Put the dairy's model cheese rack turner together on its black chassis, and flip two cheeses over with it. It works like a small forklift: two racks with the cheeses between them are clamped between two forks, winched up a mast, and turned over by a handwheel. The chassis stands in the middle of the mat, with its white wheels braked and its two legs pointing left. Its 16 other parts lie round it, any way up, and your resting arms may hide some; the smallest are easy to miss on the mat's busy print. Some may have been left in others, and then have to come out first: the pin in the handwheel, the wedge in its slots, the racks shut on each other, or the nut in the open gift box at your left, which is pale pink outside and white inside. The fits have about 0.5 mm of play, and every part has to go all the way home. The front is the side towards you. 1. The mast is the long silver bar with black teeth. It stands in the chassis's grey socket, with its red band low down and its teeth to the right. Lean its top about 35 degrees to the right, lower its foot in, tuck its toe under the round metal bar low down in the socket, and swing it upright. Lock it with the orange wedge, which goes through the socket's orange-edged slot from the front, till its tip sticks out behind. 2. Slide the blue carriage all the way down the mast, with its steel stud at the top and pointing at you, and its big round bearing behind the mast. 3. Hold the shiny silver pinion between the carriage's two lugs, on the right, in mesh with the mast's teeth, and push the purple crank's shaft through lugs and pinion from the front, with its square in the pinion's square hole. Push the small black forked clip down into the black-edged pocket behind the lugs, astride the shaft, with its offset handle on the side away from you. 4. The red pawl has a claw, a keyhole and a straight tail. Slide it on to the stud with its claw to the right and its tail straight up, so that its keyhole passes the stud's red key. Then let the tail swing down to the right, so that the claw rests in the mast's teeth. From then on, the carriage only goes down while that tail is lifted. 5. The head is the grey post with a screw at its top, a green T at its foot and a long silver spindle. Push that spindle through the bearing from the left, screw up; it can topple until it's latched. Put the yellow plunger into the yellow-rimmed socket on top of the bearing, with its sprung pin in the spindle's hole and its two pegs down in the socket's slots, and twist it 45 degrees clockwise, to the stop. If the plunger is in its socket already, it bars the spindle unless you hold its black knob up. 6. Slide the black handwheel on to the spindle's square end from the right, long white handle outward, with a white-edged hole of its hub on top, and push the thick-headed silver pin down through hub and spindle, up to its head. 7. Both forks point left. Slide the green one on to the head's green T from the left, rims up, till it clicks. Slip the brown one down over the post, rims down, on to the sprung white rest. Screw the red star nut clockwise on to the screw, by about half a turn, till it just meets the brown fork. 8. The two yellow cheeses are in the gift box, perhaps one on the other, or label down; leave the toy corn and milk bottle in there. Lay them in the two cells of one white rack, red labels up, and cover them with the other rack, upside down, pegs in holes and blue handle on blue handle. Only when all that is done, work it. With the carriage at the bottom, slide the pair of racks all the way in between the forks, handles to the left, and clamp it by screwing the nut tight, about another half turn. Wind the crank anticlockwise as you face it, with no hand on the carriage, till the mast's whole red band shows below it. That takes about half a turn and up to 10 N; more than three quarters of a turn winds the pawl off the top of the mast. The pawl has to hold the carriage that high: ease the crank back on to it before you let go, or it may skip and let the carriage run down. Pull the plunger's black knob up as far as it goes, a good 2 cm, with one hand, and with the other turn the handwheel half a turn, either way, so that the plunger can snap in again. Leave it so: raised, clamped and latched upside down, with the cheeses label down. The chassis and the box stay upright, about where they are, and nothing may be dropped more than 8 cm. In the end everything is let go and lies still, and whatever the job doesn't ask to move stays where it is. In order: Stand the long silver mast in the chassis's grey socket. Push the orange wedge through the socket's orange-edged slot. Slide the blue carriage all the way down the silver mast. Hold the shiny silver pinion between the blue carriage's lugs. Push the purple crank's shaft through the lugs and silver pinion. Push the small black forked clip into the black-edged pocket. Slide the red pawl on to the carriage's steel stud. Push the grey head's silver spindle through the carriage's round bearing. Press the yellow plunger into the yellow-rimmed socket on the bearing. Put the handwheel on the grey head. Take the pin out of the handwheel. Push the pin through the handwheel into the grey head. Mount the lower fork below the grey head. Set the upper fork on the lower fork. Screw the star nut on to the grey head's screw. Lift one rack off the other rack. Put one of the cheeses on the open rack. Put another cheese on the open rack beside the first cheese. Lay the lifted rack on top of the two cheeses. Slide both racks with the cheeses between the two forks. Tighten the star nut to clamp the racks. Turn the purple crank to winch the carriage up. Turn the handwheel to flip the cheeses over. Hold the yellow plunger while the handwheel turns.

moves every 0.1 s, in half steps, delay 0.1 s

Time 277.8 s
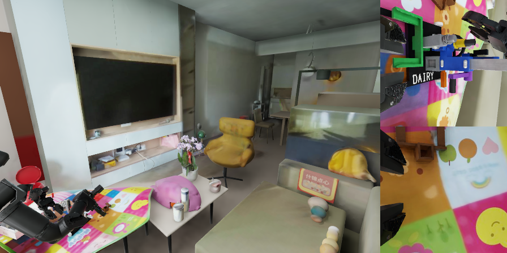C514 R337739540529586543578504438047e344673433 L263735525581550470468497405029e156667488

R492498539
R490502527
R483504526497496499500
R479500528
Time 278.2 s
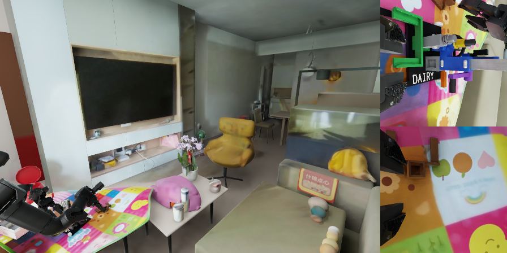C514 R334738548528586542579504439047e340672441 L263735525581550470468497405029e156667488

R487500521
R488502516500498500500
R489500513
R494500510
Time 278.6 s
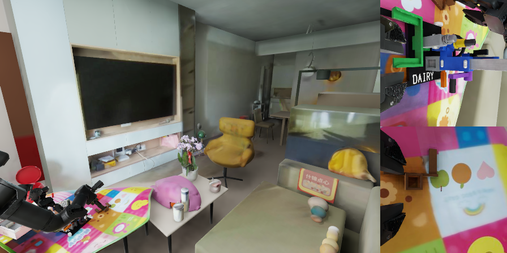C514 R332738552528586543580504440047e337671446 L263735525581550470468497405029e156667488

R494500510498498501500
R494500510e503488514
R494500510
R496500509
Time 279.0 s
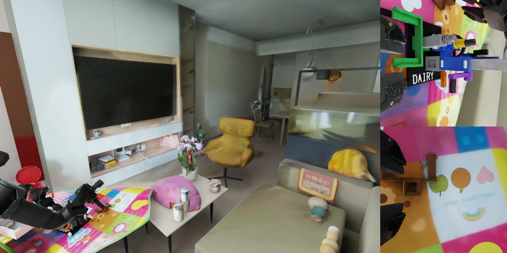C514 R330738554527586543581504441047e337669448 L263735525581550470468497405029e156667488

R498502504
hold
hold
hold
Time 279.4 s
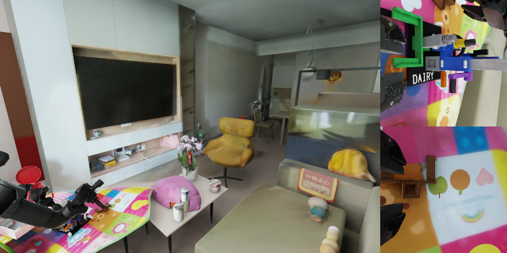C514 R330738554527587542581504441047e336669449 L263735525581550470468497405029e156667488

hold
R507512508
R513524515502498499500
R512528514
R510526510
R506524510
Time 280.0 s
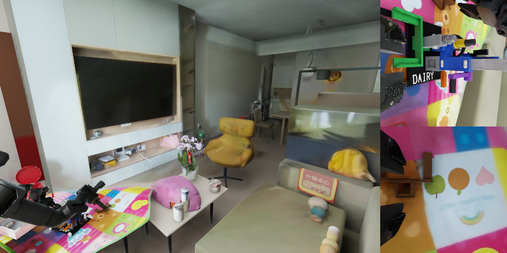C514 R332743557527586543581504442047e335668451 L263735525581550470468497405029e156667488

R507524512
R504516507498500501460
R503504501498500501460
R500500500500500500462
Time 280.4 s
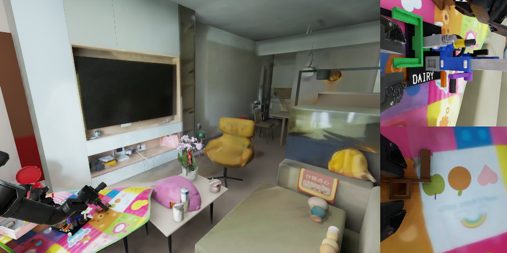C514 R333747559526586543581504442034e334667453 L263735525581550470468497405029e156667488

R500500500500500500467
R500500500500500500467
R499500498500500500467
R499480498
R500460500
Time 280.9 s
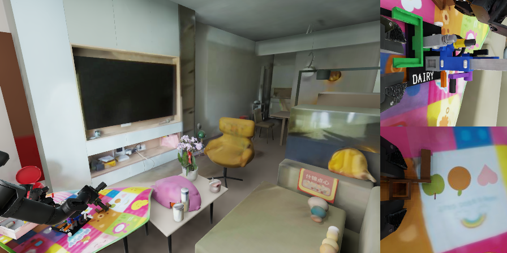C514 R333746558526587543581504442034e334667453 L263735525581550470468497405029e156667488

R502448503
R503446505
R503466505e518488499
R503486505e513490502
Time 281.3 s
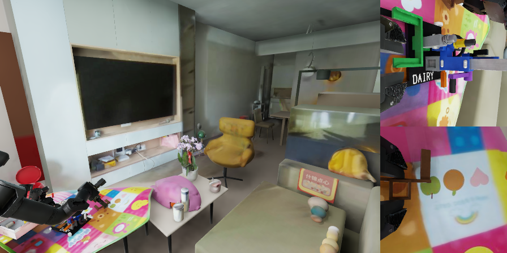C514 R332737559526587543581505442034e336666453 L263735525581550470468497405029e156667488

R504498500
hold
hold
hold
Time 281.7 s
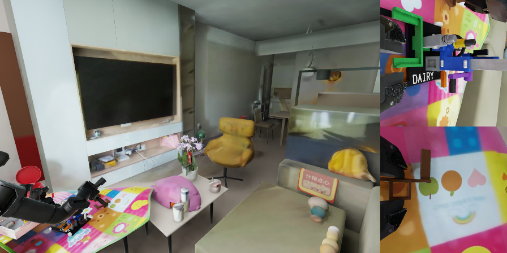C514 R333737559527586543581504442034e339664452 L263735525581550470468497405029e156666489

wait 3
R472466495502486508490 L502468529499500503500
R441434490502470515490 L504438555501498506500
R433416492503466517490 L509414577506498506500
R433416495504466516490 L509416573506500506500
R436416493504466516490 L515418574505498504500
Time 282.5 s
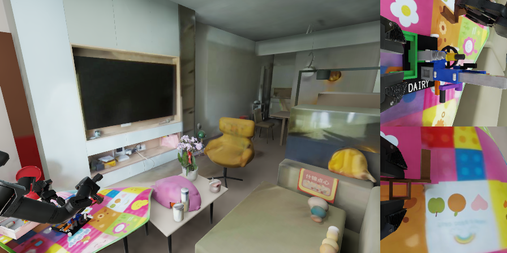C514 R320723556505588547591515462034e344661451 L264722536578555471468495405029e157662495

R435416491504464519490 L519420574505496504500
R437416494505464518490 L529422571505496504500
R437416494504466516490 L537422569505496504500
R463450496503482510490 L539436565504494502500e549498537
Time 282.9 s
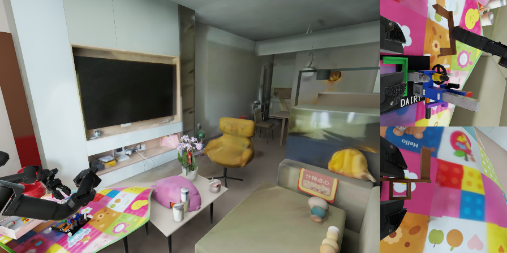C514 R305706553481586547595528487034e347657453 L268707550577559474472495404029e162659503

R493484504e494500506 L540448558503492501500e549502530
L536458547502492499500
R496502500 L544468544501490497500
L549482541498488497500
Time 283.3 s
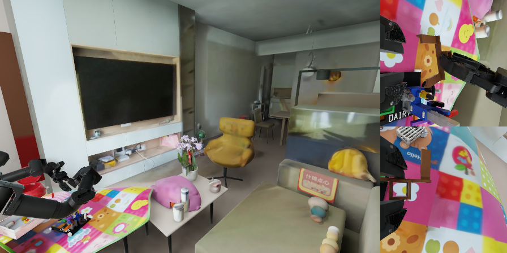C514 R305704554480585548595529489034e347656454 L276699560578559479478496403029e171659508

L546488532498490497500
L537498520498490497500
L532506512500492496500
L527508508498494497500
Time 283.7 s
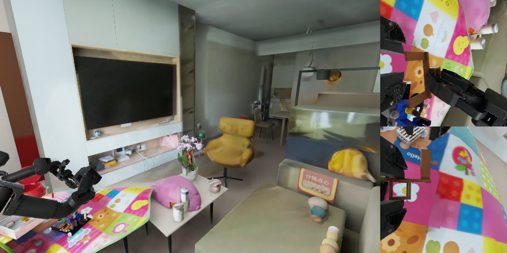C514 R304704554479585548595529489034e347656454 L284699565581557484484495401029e177660510

L522508506499494498500
L519506505
L516504505499498498500
L514504504499496498500
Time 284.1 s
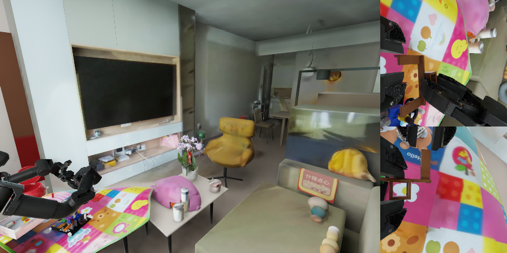C514 R304704554479585548595529489034e347656454 L287701565582556486487494401029e180661510

L512502505
L513502502499498498500
L512502505
L511502503501498497500
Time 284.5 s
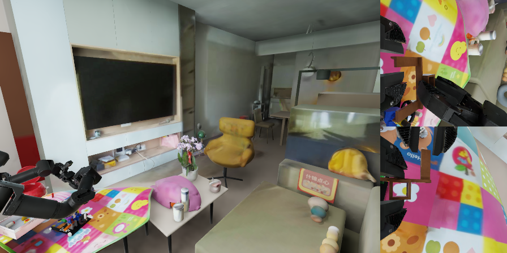C514 R304704554479585548595529489034e347656454 L289701566582555487489493401029e181662510

L506498503
hold
hold
hold
